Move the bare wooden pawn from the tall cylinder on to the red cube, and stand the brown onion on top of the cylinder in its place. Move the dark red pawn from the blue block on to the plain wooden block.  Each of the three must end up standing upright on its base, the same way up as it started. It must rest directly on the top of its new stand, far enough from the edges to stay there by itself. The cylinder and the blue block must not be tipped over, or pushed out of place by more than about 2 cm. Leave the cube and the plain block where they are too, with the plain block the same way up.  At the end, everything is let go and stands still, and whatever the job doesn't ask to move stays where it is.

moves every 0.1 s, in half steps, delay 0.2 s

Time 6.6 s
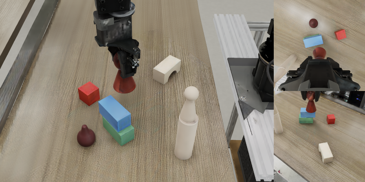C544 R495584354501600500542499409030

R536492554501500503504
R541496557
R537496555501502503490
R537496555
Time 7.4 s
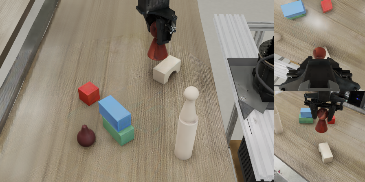C544 R510584376500600499542499409030

R523524530
R516518523
R508516510500500500504
R501518503
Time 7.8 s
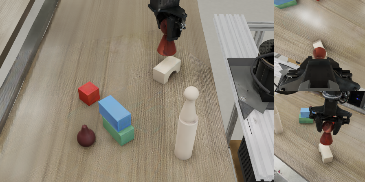C544 R515588383500600500541500409030

R500518500501498498490
R501516498
R501516498
R500518500499498497504
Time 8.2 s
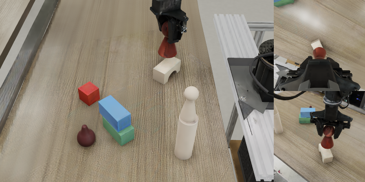C544 R515590384498600500541501409030

R501518498
R500512500499498497490
R500506500
hold
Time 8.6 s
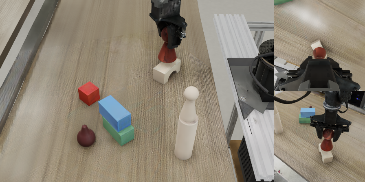C544 R515593384499600500541500409030

R500502500500500500504
hold
R500506500501500503490
R500512500
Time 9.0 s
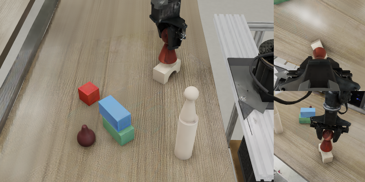C544 R515593384500600500541500409030

R503516499
R501512498499500497504
R501512498
R502512501500500500490
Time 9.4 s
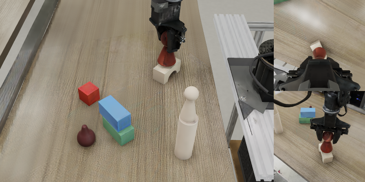C544 R515595384499600500541501409030

R502508501
R503504499
R501504498500500500504
hold
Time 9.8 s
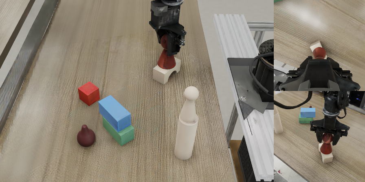C544 R515597384499600500542500409030

R502502501500500500520
R503502499500500500520
R503502499499500497513
hold
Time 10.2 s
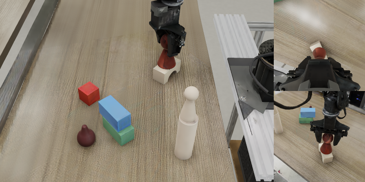C544 R515597384499600500541501409042

hold
hold
hold
R494466501501498503500
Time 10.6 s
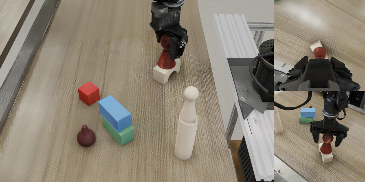C544 R515597384500600500541500409049

R493436503501496506500
R493410485502496508500
R491394467502498508500
R495418448501496506500
R497444434501494506500
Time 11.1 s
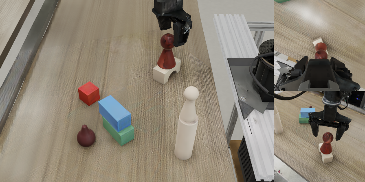C544 R517587383502600499543499410049

R500458430499494504500
R499470456501496506500
R499480453501496503500
R502484438501498498500
